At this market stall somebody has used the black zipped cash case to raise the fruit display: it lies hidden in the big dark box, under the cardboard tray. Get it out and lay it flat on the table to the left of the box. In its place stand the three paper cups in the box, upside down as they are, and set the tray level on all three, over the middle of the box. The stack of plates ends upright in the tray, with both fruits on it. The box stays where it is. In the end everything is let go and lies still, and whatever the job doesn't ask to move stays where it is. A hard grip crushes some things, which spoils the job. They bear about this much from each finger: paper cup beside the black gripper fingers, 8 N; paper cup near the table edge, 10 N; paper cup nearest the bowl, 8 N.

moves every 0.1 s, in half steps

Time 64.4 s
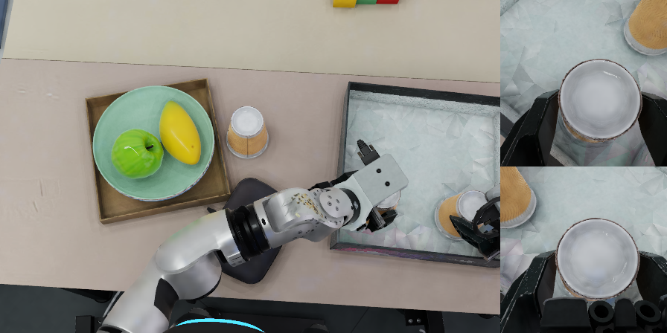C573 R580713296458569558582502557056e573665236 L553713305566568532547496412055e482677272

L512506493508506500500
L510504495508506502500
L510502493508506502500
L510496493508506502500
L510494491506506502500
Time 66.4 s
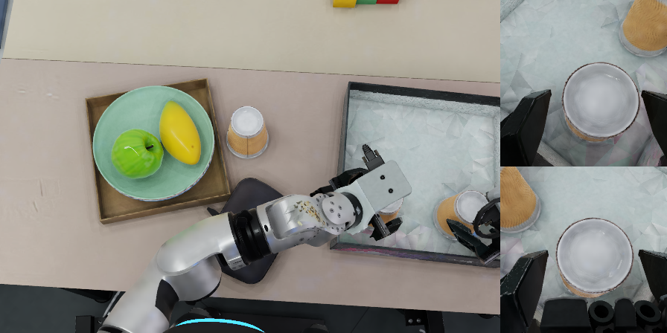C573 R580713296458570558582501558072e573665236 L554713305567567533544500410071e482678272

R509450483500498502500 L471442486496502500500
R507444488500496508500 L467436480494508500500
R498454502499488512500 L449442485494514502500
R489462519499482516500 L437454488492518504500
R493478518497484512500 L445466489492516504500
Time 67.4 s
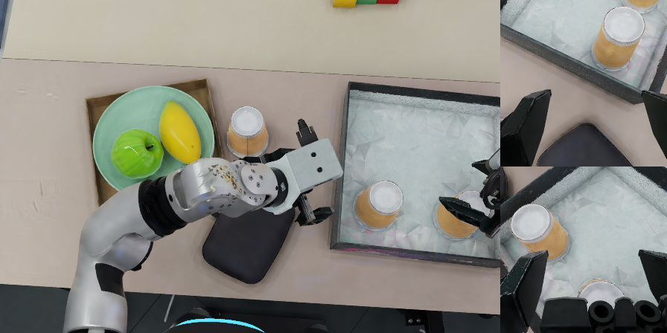C573 R572699301441566547569511571072e572664244 L528699304566573520531498405070e460671279

R447500519496494500500 L442494493494510502495
R431496526498492500500 L420496501494508506495e428470494
R455496517 L450498497496506504495e452474495
R453496515498496498500 L453500493494506504495
R445496519 L447500489492508502495
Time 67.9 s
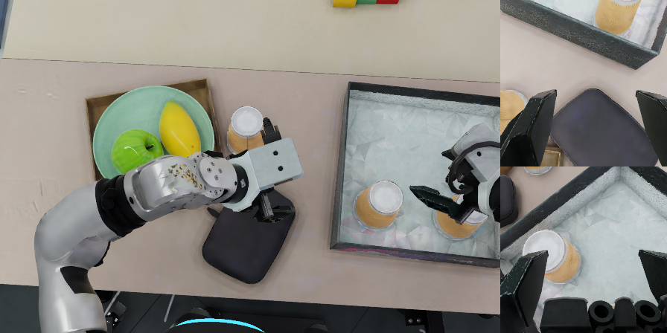C573 R561699306440567544567512573072e571662244 L514699303563576514526496404061e448667277

R429494522500494498500 L424498500496506506495
R451498513 L452496501498504504495
R447498513 L452500499498504506495
R439496518500498500500 L438500500496502506495
R421492521502494500500 L420498503498502508495
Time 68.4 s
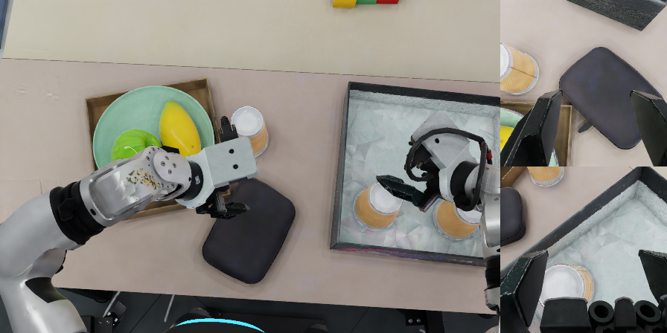C573 R550699310441569542566510575072e570662247 L499700303559580510524495403052e437663273

R445492513 L450498501498502504495
R447494511 L452500499498502506495
R437492516502498500500 L440502500498502506495
R419490517 L418502503501500510495
R445492511 L448500503500502506495
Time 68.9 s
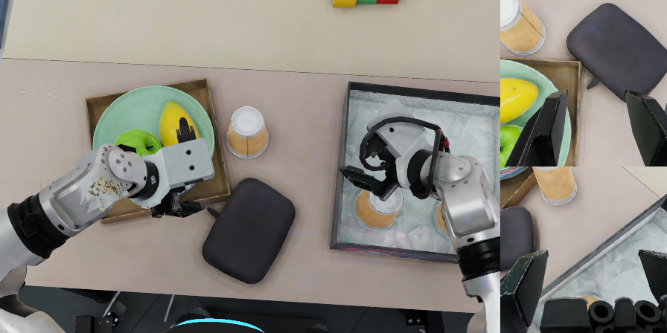C573 R537699313442570542565509576072e568663251 L485701302554584508522495403043e429660266

R446494509502498500500e487516523 L448504501498502506495
R437494514502496498500 L438508500498500508495
R423492517504496496500 L418508501499498512495
R455492513504498496500 L448506501498500508495
R451496513504498496500 L446510501498502508495
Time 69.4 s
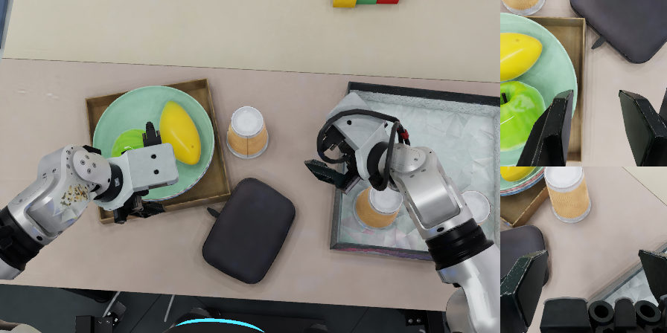C573 R526699315443571541564507576072e564666257 L473703300548587505520495402035e424658260

R441498515 L434516500499500510495
R425500516504498496500 L416520501499498514495
R450500509 L444512503500500508495
R457502511502498498505 L454518503500500508495
R457504515504498498505 L458526502500498508495
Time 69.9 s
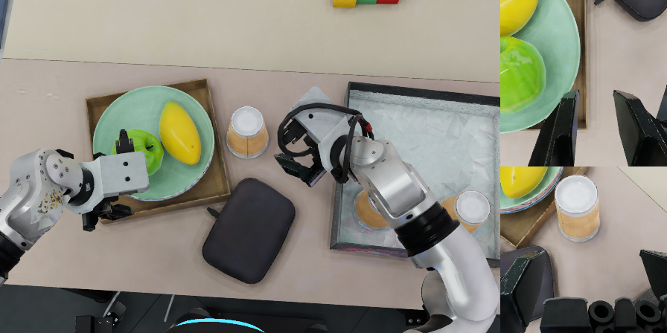C573 R516701318445572542565504576074e560668262 L462707299542591503518495402027e421658256

R451506515 L454528503501498510495
R463504514504500496500 L460522504500498508495
R475500512 L468514504500496506495
R479500509 L476514505502496504495
R483500509 L484516505502496502495
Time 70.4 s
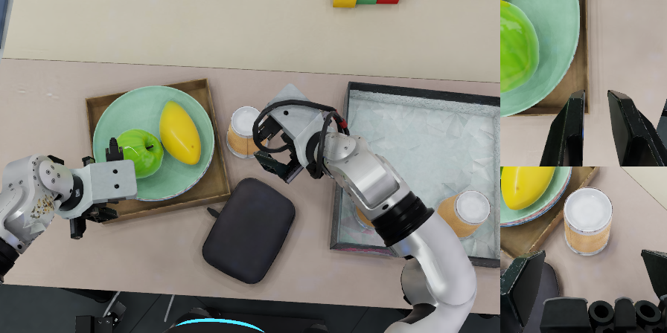C573 R509704320446573542565504576076e554670266 L455713298537593501516494401017e420659254

R481500509 L486516505
R483498511 L486514507
R483498511506498500500 L486514507
R481498509506498500500 L486514507502494502500
R481496509506498500500 L488512507
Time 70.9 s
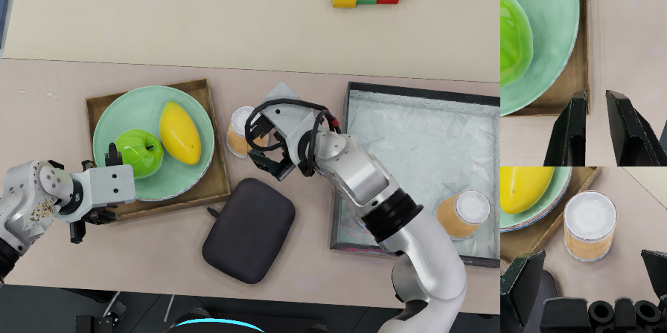C573 R506706322447573542565503576076e552671267 L454716298537593501516495401015e420660254

R486494505 L490506507
R490492505 L492502506
R490488503 L492500506
R490490503 L492500506
R490488503 L492500506
R490488501 L492500506
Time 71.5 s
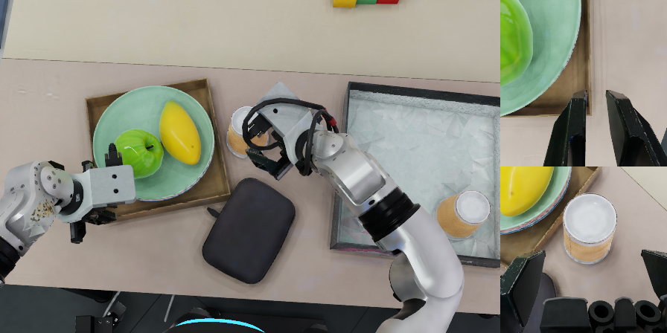C573 R506706322447573543565502576076e552671268 L454717298537593502517495402015e420660254

R490490501 L492500504
R494494500 L496498504
R498496500 L498498504
R498498500 L498498502
hold
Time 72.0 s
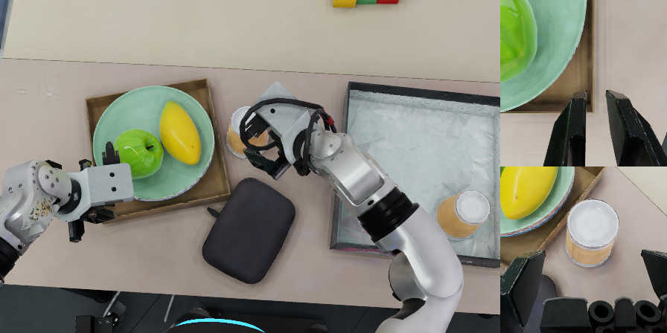C573 R505705322446573543564502577076e551671268 L453717299536593502518495402015e420660254

hold
hold
R491512511
R483524519
R480538527
R480544529
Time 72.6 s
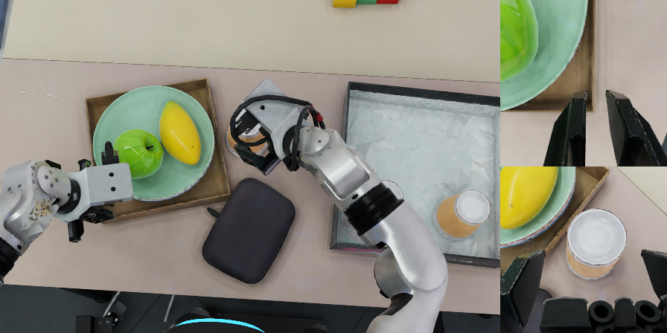C573 R502708325446572543564502577076e548673270 L453717299536593503519496402015e420660254

R482542527
R487538525
R497524516500502496495
R502512508500502496495
R504504502500502498495
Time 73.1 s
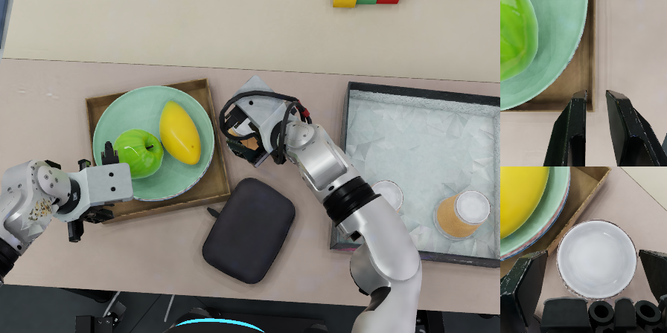C573 R498714329447572544565502576071e541675272 L453717299536593503519496402015e420660254

R502504500500500498495
R500504498500500498495
R500504498500498500495
R500502498500498500495
R500502498500500500495
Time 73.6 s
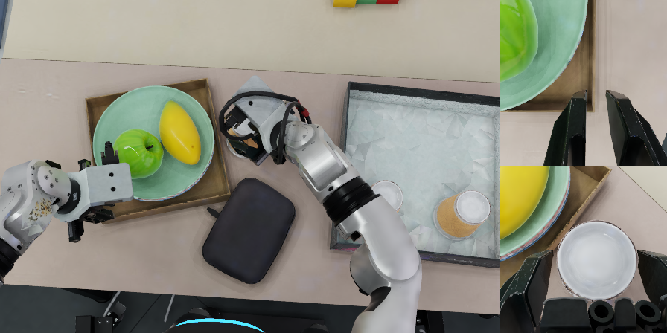C573 R498714329446572544564501576063e541675272 L453717299536593503519496402015e420660254

R502504500498500498495
R502502500498500500495
R502502500500500500495
hold
hold
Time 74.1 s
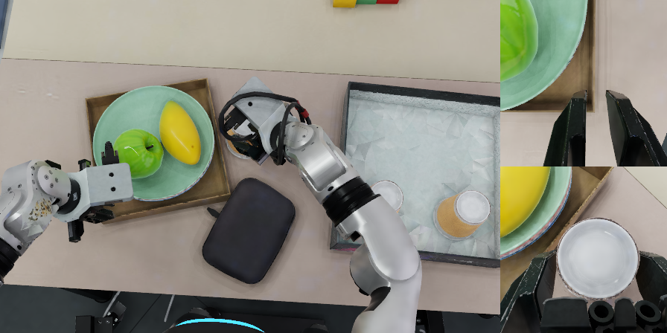C573 R498715329446573543564501577056e541675272 L453717299536593503519496402015e420660254

hold
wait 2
R502500500500502500495
R502500500500502500495
R500500500498500500495
R500500500498500500509
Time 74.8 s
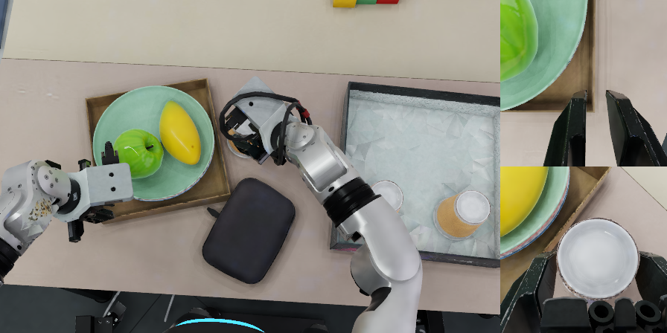C573 R498715329447572544565501576055e541675272 L453717299536593503519496402015e420660254

hold
R498490498
R498480498
R496454500
R496436500
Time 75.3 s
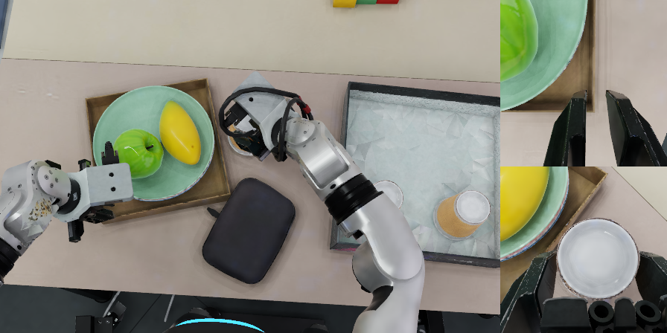C573 R499710329448573544565500576055e541673272 L453717299536593503519496402015e420660254

R496434498
R498440496
R498464496
R498484496
R496496498
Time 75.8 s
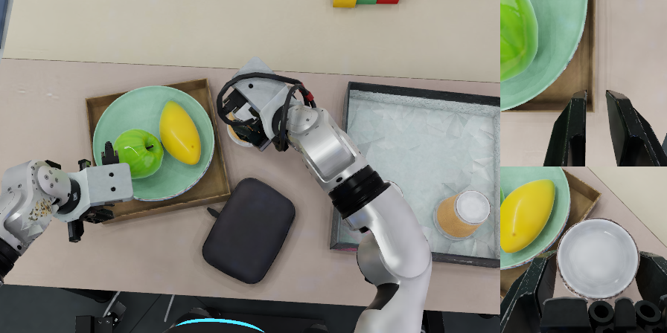C573 R499701329448573544565500576055e542668273 L453717299536593503519496402015e420660254

R498496500
R498496500
R498496500
R498496500
hold
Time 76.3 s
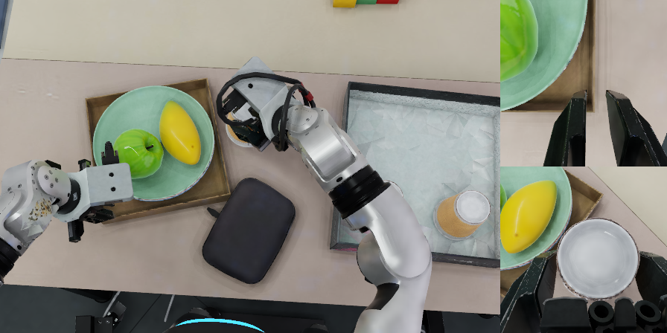C573 R498701329447573544565501576055e542667273 L453717299536593503519496402015e420660254

hold
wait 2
R522492503500504500500
R544484503500510500500
R562476502500514500500
R564474500500516500500
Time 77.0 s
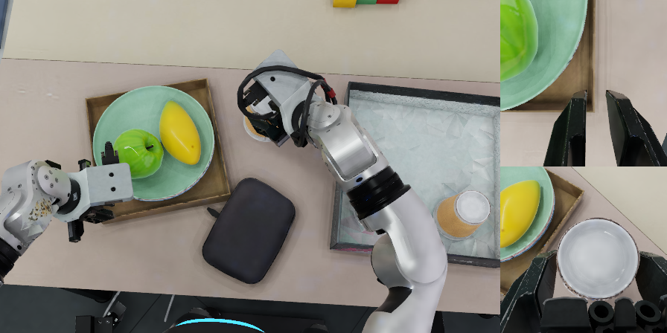C573 R507697330450572548570500571055e546666271 L453717299536593503519496402015e420660254

R566478500498516500500
R568482498498518500500
R572484498498518500500
R572482498498518500500
R574490498498518500500
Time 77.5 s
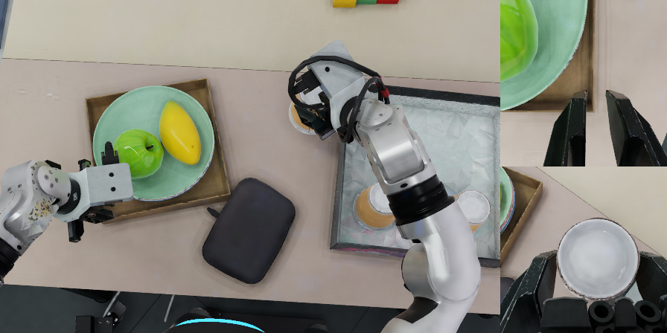C573 R524692331459573555580500560055e554663267 L453717299536593503519496402015e420660254

R576494496498518500500
R578496497498520502500
R580500497498520502500
R582506497498520500500
R584508497500520498500
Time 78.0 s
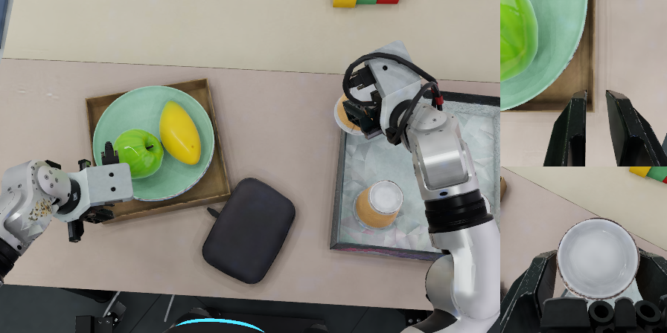C573 R541690331466572560588502547055e559661263 L453717299536593503519496402015e420660254

R586512495500522498500
R588518495500524498500
R586518495500524498500
R584522495500524498500
R586530493498524496500
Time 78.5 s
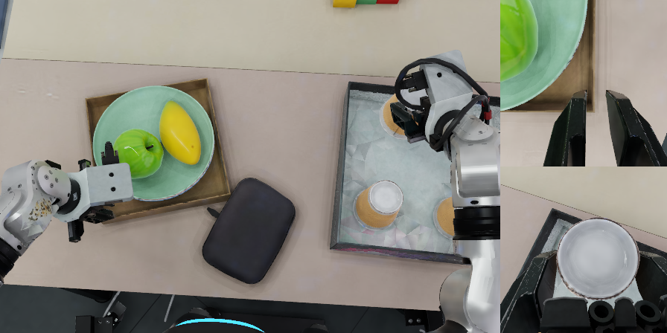C573 R558693330477572565595502531055e562662260 L453717299536593503519496402015e420660254

R574530494498522496500
R564538494500520496500
R556550495498520496500
R538552496500516498500
R522550499500510498500e498534498
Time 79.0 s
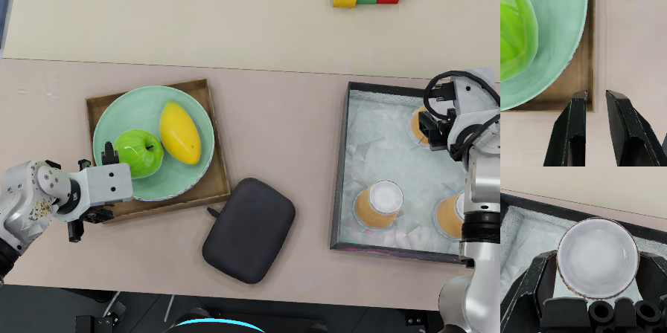C573 R569702329486573567598502518055e563666259 L453717299536593503519496402015e420660254

R508534500
R506526502
R510526497
R506534496
R506526496
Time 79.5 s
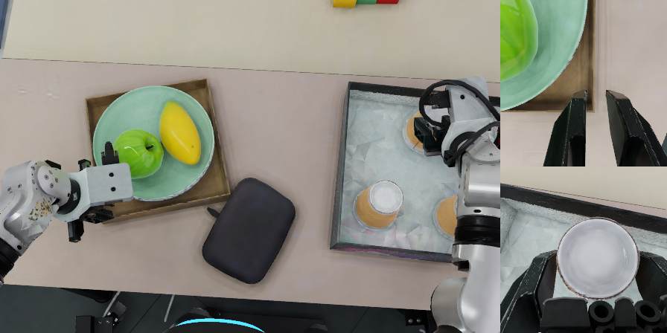C573 R568708330486572568598503517055e563670259 L453717299536593503519496402015e420660254

R506522496
R506524496
R506526496
R506526496
R506526496
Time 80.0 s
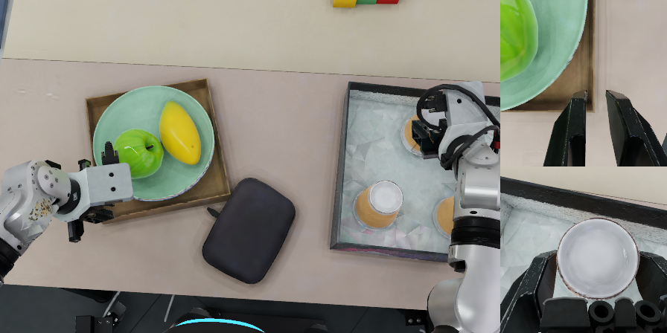C573 R568711330486571569598503517055e562672259 L453717299536593503519496402015e420660254

R506522496
R506516496
R506512494
R504512494
R504512494
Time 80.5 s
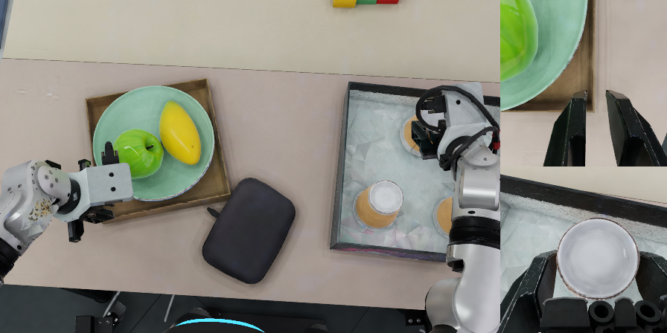C573 R569712330487571569599503517055e562672259 L453717299536593503519496402015e420660254

R504512494
R504508496
R502506498
R500504498
hold
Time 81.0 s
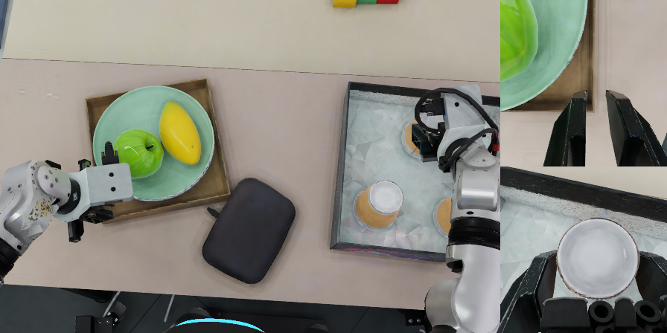C573 R569713329487573568599501517055e562673259 L453717299536593503519496402015e420660254

hold
hold
hold
R500498500500500500517
R500500500500500500517
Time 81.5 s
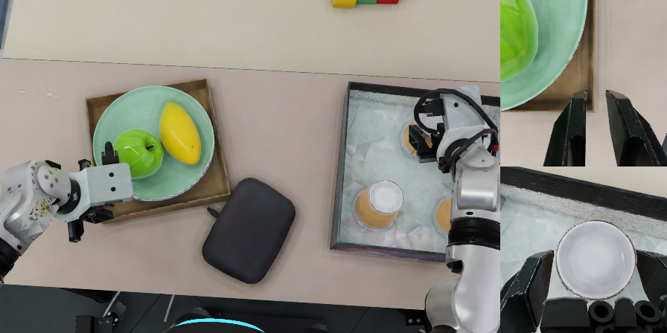C573 R569714329487573567598501517067e562673259 L453717299536593503519496402015e420660254

R500500500500500500510
hold
R502478492
R503458482
R494442474498494500500
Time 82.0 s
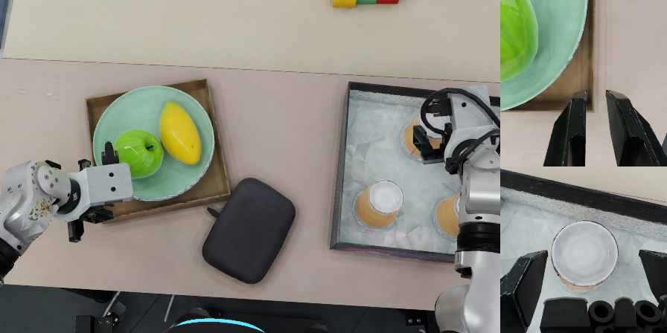C573 R571709327489573568599499517072e564670257 L453717299536593503519496402015e420660254

R482442471496486500500
R466450472492474496500
R451458477490464495500
R441472477487460489500
R442484475485462485500
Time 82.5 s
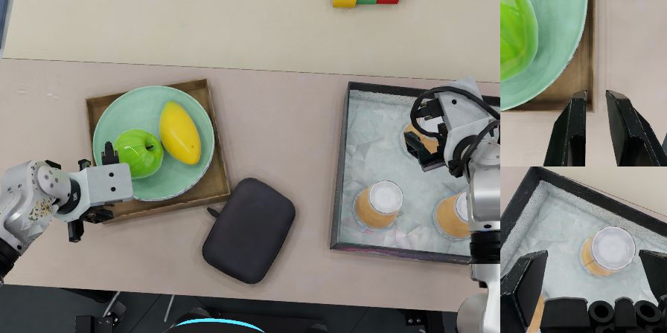C573 R562698322478577560592496539072e567663254 L453717299536593503519496402015e420660254

R432490476485462487495
R429494478487462487495
R425498478487462487495
R421500481487462487495
R447502487491474490495
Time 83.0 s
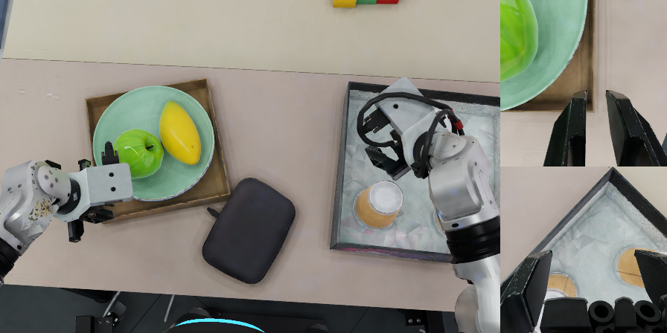C573 R546695317470584545576493564064e565660256 L453717299536593503519496402015e420660254

R449504487491476490495
R437504488491472490495
R445502491494476492495
R445506489492474492495
R437504488491472490495
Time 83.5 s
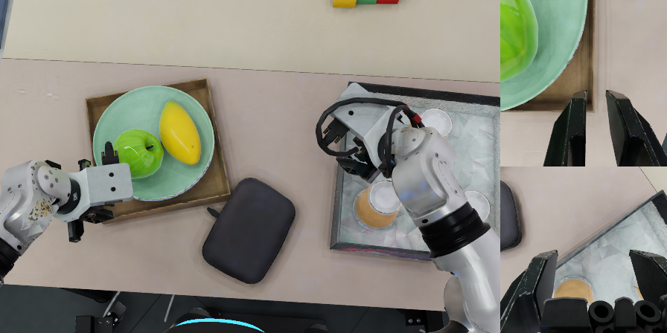C573 R534696314467588533562493579056e562659260 L453717299536593503519496402015e420660254

R443502491493476490495
R445506489493476490495
R437506488493472490495
R443504489494474492495
R443506489493476490495
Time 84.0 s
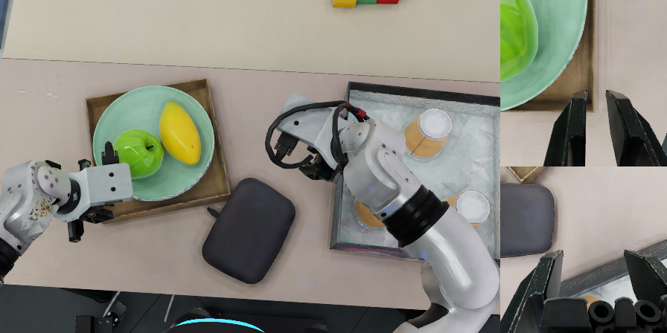C573 R521697311467592521543495590047e555658266 L453717299536593503519496402015e420660254

R435508488493472490495
R445506491496476492495e465506524
R449508491495478490495
R437508490495474490495
R448504493498478492495
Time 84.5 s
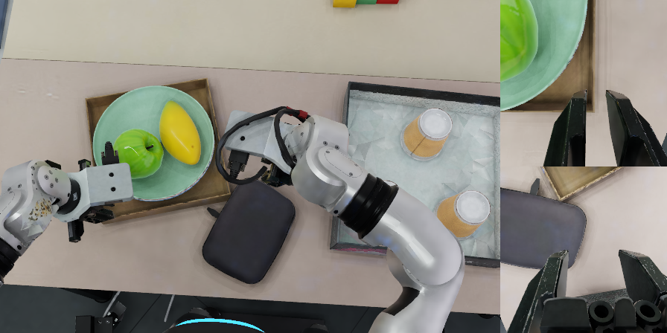C573 R507699307470595509522498598039e546658271 L453717299536593503519496402015e420660254

R451510493497476490495
R439514490495470488495
R449510493498476492495
R456516495497476490495
R451522493495474490495
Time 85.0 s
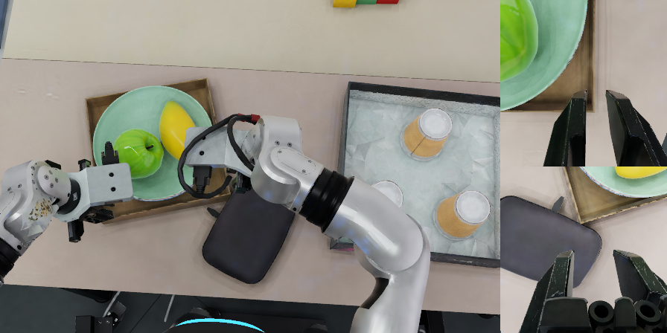C573 R496702304476597499501501600030e537658274 L453717299536593503519496402015e420660254

R458518494498476492495
R472520498500480492495
R476522497500480492495
R470526496498478492495
R480518501500484492495
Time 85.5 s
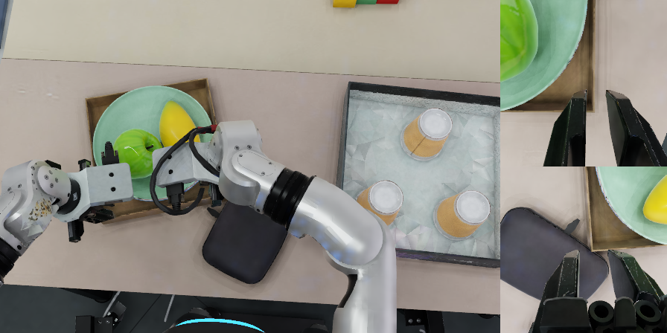C573 R488707302482598492484505599021e528660276 L453717299536593503519496402015e420660254

R488518503502488494495
R494516504502492496495
R496516504
R496518502500496498500
R496518502
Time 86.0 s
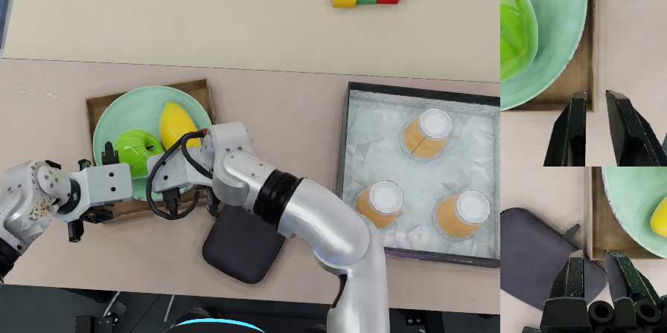C573 R487711302485598491479506598016e526662276 L453717299536593503519496402015e420660254

R496518502500496498500
R496514502
R498508502
R498504502
hold
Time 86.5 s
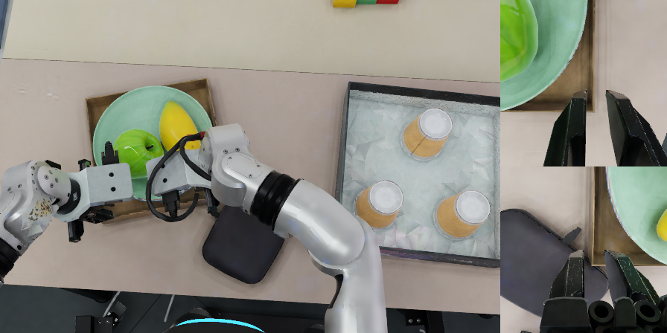C573 R487713302485598490477506597016e525663276 L453717299536593503519496402015e420660254

hold
hold
hold
hold
hold
hold
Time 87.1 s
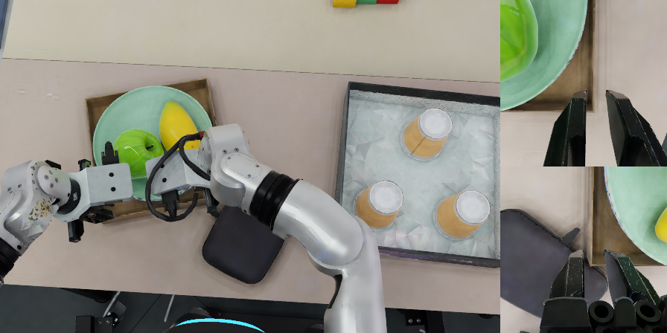C573 R487713302486599491477506597016e524663275 L453717299536593503519496402015e420660254

hold
R502518502 L500516500
R504534502 L500532498
R504540502 L500540498
R502534502 L498538500
R500528502 L498530502
